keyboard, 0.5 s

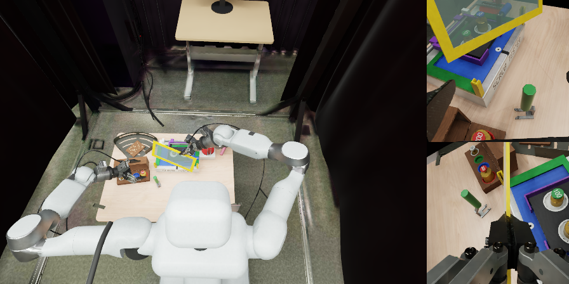R -158 1129 585, -73 69 0, 29 31 91, 3. L -358 1167 509, 75 55 37, 45 -1 -89, 100. Camera 1366, 2 86 51, 100 -2 0

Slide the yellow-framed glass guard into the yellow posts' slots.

R> i4 q4 l2 x3 L> a11 r23 w11 i2 l5
